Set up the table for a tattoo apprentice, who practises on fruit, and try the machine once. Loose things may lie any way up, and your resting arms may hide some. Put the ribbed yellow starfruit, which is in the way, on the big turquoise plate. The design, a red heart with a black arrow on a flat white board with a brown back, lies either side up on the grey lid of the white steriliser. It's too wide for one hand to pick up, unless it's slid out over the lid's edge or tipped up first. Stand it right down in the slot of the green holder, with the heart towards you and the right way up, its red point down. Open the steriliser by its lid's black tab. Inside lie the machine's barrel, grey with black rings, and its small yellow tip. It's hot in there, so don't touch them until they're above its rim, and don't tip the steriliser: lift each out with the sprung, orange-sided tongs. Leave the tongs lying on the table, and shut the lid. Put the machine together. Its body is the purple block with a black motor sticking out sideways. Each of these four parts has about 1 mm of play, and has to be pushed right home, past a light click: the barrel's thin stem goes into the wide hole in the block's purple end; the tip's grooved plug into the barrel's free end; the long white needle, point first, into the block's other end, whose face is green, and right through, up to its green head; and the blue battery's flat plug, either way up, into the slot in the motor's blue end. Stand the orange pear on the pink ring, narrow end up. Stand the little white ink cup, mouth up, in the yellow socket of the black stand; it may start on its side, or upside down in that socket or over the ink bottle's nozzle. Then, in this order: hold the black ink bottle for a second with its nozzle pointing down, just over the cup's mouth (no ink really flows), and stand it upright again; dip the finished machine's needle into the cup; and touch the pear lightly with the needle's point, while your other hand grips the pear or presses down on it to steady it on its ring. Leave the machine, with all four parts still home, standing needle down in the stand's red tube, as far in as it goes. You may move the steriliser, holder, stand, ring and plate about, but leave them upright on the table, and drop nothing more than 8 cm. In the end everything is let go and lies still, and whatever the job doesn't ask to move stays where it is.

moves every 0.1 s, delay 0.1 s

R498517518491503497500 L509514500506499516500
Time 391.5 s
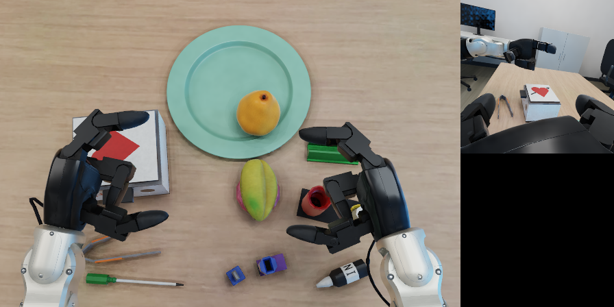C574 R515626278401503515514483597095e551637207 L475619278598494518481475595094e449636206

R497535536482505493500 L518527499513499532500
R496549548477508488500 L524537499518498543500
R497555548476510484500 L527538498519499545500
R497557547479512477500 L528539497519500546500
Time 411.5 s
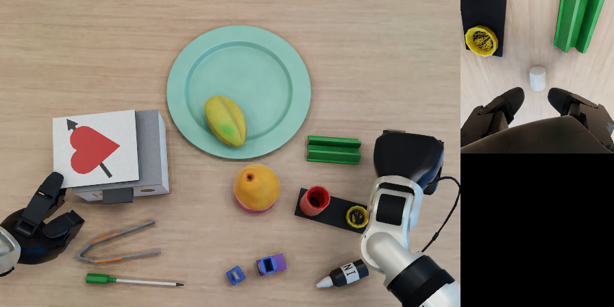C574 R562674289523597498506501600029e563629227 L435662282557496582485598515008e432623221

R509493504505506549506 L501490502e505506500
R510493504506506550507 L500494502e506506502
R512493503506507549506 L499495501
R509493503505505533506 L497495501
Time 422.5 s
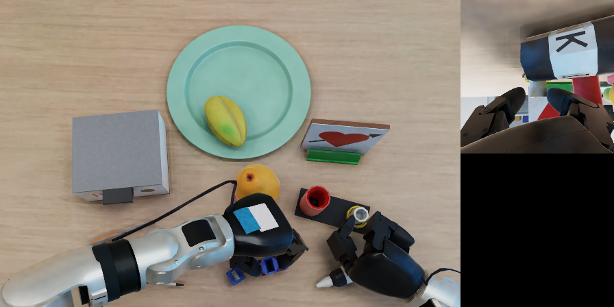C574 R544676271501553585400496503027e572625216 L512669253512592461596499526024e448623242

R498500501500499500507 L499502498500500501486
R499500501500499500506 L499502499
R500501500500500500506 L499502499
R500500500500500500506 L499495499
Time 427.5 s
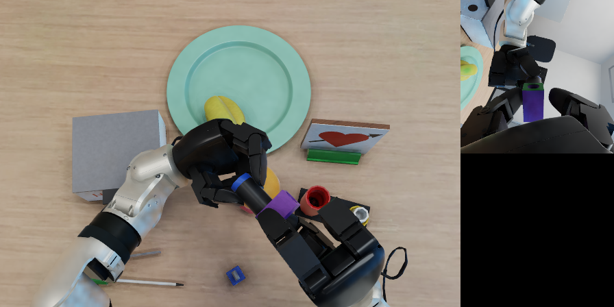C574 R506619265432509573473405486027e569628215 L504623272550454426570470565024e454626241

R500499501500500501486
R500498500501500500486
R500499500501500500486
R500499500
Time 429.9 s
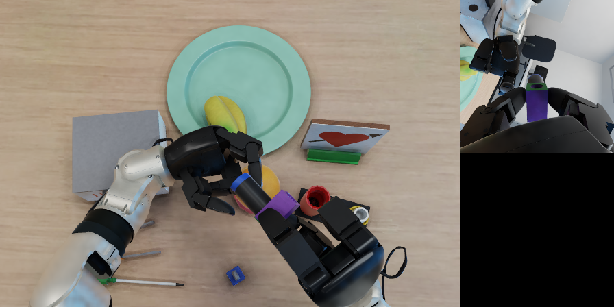C574 R506619266432509573473405486023e569628215 L503637271559476423577486563035e453625242

L507557461529504535505
L502558463531504534505
L496551470533504531505
L492545476535504529505
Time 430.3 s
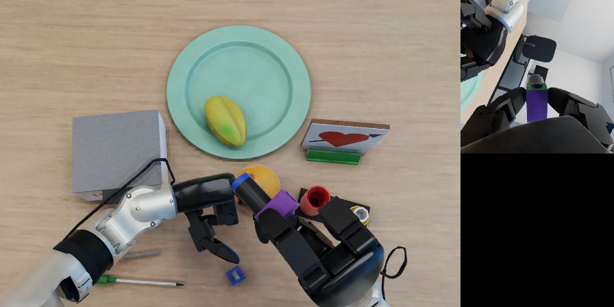C574 R506619266432509573473405486023e569628215 L504656258555529421582500557035e444624238

L484534488537504527505
L479525496539505524505
L485513500526504515505
L495505499513502506505e496501493
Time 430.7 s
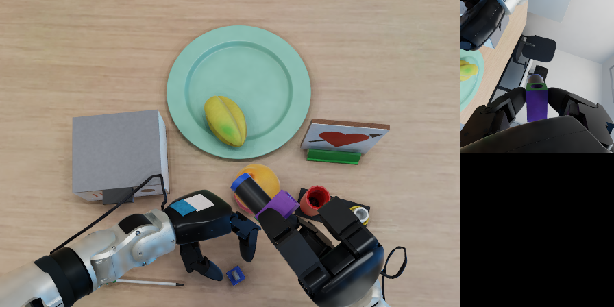C574 R506619266432509573473405486023e569628215 L497667254536573442585501553036e437620235

L500502500503500501505e500504495
L499501502501500500505
L500500502501500500505
L499500501501500500505
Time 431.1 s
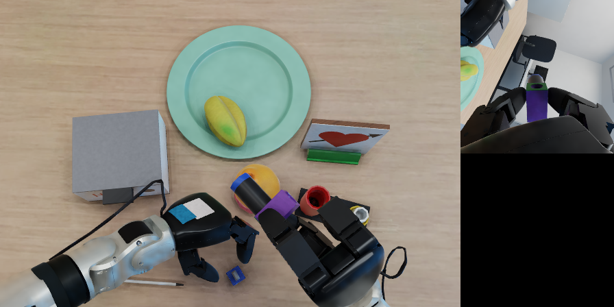C574 R506619266432509573473405486023e569628215 L497668254533578446585500552036e436620234

L500499501501500500505
L500500501500500500505
L500500500500499500505
L499501500500499500505
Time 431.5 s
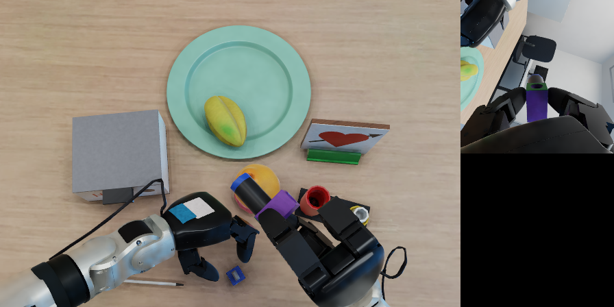C574 R506619266432509573473405486023e569628215 L497668254533578447585499552036e436620234

L500500500500500500505
L500500500500500500505
L500500500500500500505
L502509496500500500505
L505517492500501500505
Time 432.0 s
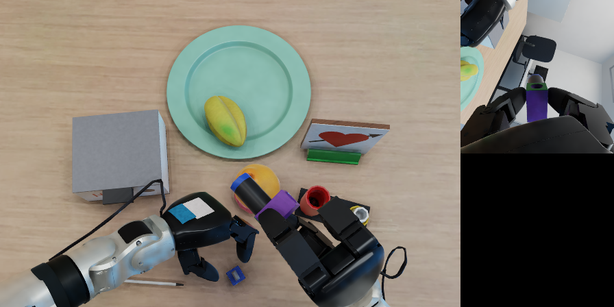C574 R506619266432509573473405486023e569628215 L497668254533578447585499552036e437621234

L506522489500501501505
L505522488500501501505
L503516491500501501505
L501511493499501500505
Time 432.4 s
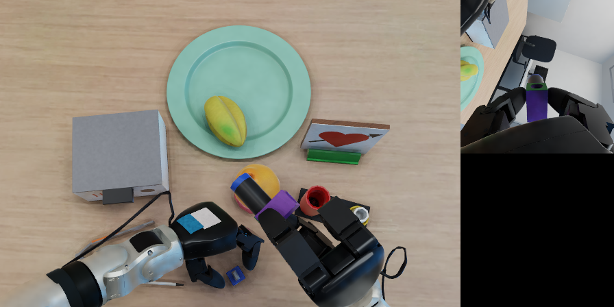C574 R506619266432509573473405486023e569628215 L499675251533578447585499552036e439624233

L501506495499500500469
L501503496499500500469
L501502497499501500478
L501501497499501500488
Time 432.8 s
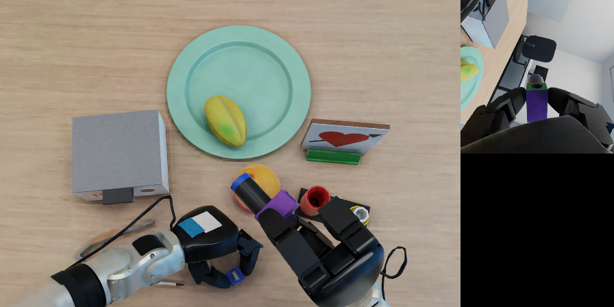C574 R506619266432509573473405486023e569628215 L499677250533578447585499552021e440625233

L501501497500501500488
L501501497500500500488
L500490498
L500479498
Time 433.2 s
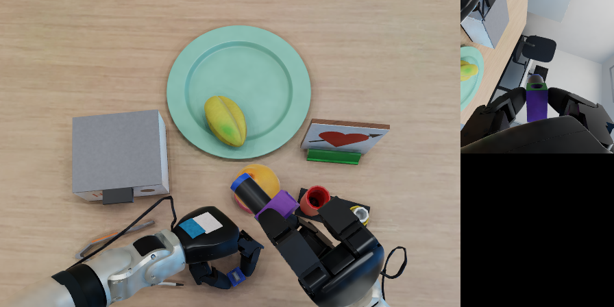C574 R506619266432509573473405486023e569628215 L499676250533578447586499552021e440625233

L501481499
L503489500
L502496501
L501498501
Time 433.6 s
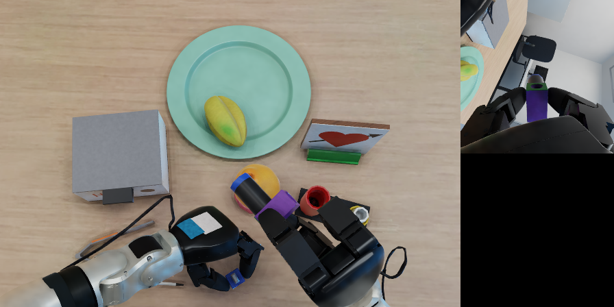C574 R506619266432509573473405486023e569628215 L499672249532579447586499551021e438623232

L500498501
hold
hold
hold
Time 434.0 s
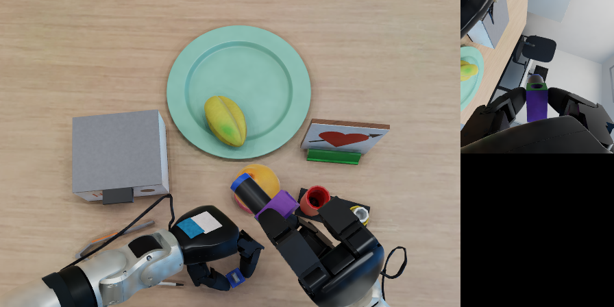C574 R506619266432509573473405486023e569628215 L499672250532579447586499552021e437623232

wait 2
L496500505514504507490
L492501511528507513490
L490501515539509518490
L491500517542510518490
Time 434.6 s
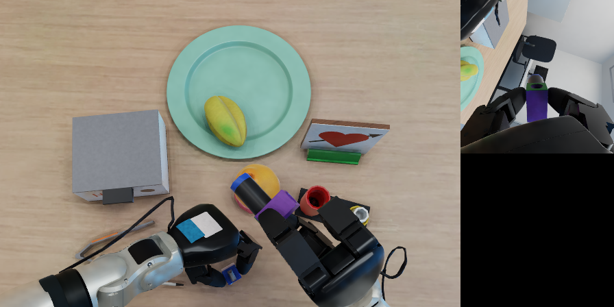C574 R506619266432509573473405486023e569628215 L497672251523589462588498547021e436621232

L491499518542510518490
L490500518542510518490
L490500517543510518490
L489500517543510518490
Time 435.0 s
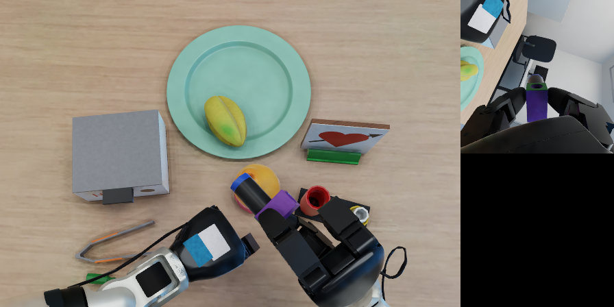C574 R506619266432509573473405487023e569628215 L494672257502600508594496534021e435621231

L493505513535509514490
L494513511527507512490
L497514505516504507490
L498511502508503504490
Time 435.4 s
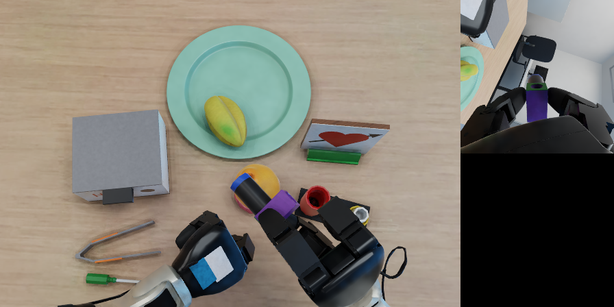C574 R506619266432509573473405487023e569628214 L492675261490589545597499525021e437624229

Re497503495 L499505500503502501522
Re497503495 L501502499502502500522
L502501498501501500517
L501501498501501500512
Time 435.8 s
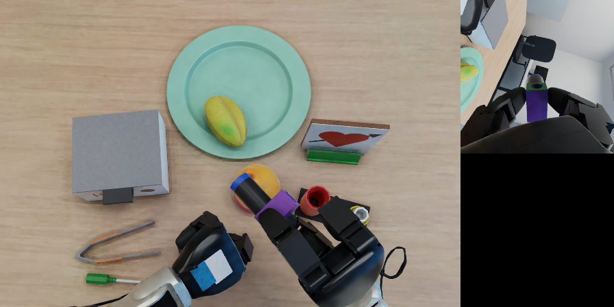C574 R506618266432509573474404487023e568629213 L491677262489587549597499524028e438626229

L502501498501501500509
L501501498501501500507
L501500499500501500506
L501500499500501500506
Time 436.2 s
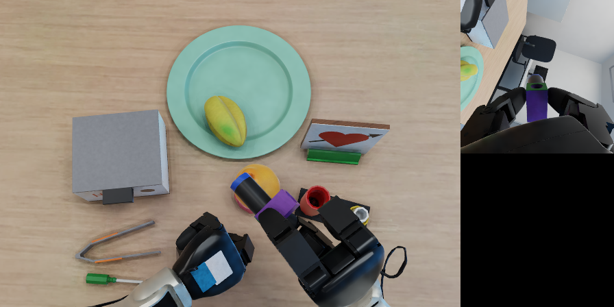C574 R506618266432509573473405486023e568629213 L491677261489586549597499523033e438626229

L501500499500501500506
R505523488496502492490 L501488501492500498505
R511546476492503484490 L501476501483500495505
R514561468490504479490 L502477502468500490505
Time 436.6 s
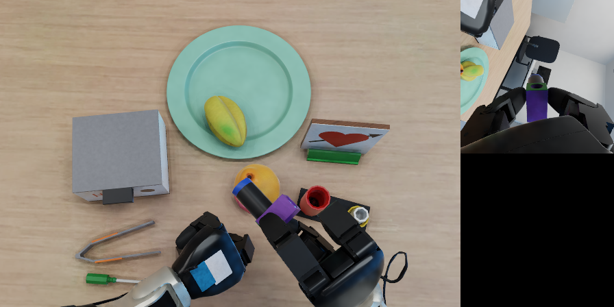C574 R507624263434515573468406491023e569628211 L491675262489588546597500523033e437624230

R514562467491504478490 L504486501457500486505
R509540478494502485490 L503493502451500484505
R504518489498500493490 L502493503449499484505
R500503497 L501494503466498489505
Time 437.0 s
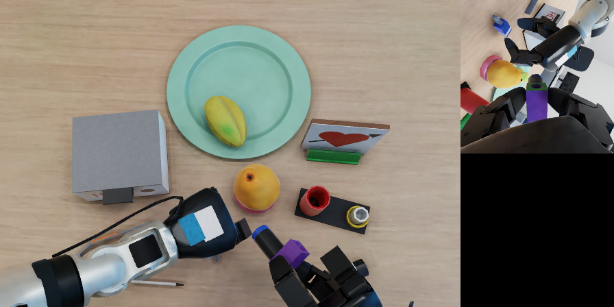C574 R511642254442537573448414502023e570626203 L490671263499600499598501522034e435615238

R500501498 L502494502484498493505
R499501498 L500495502496498497505
R499500498 L501495504499498498505
L501496505500498498505e500503498
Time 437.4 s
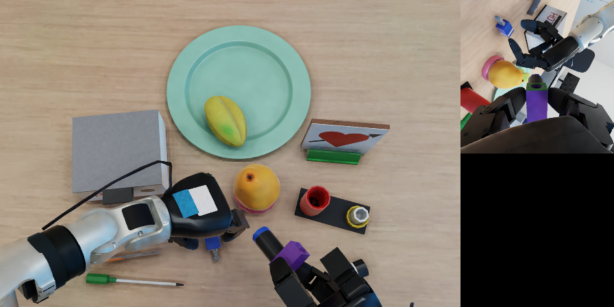C574 R511643254442537573448415502023e570626203 L490670263505597478598500522034e437614241

L501496505500498499505
L500497504501499499505
L500498503501500500505
L500499501500500500505
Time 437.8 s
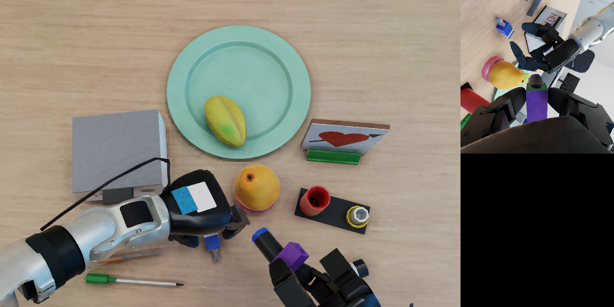C574 R511643254442537573448415502023e570626203 L491669264506597477597499524034e437615241

L500499502500500500505
L500500501500500500505
L500500501500500500505
L501500500500500500505
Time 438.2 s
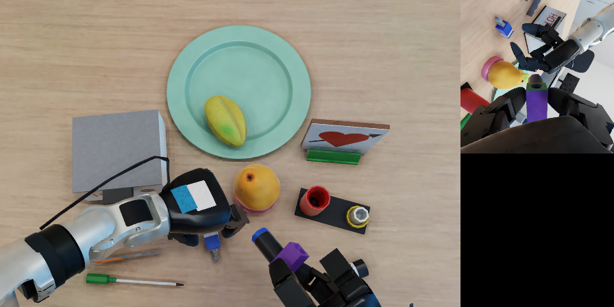C574 R511643254442537573448415502023e571626203 L491669264506597477597499524034e437614241

L500500499500500500505
L500500499500500500505
L500510499500500500505
L499521498500499500505
L498526498500499500505
